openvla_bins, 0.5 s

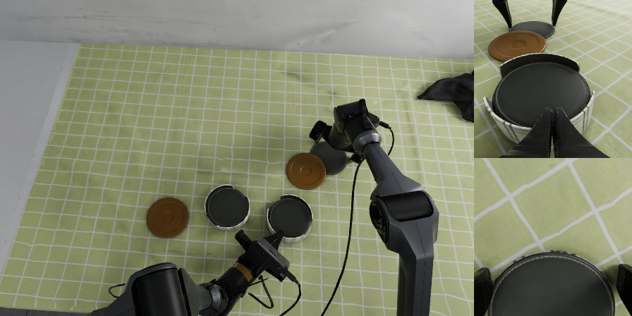R 271 -26 1033, 9 31 95, 83 50 -24, 97. L 100 187 892, 65 -47 60, 72 62 -29, 0. Camera 931, 1 -43 -90

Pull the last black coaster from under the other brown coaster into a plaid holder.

126 130 127 126 128 129 236 128 128 128 128 128 129 0
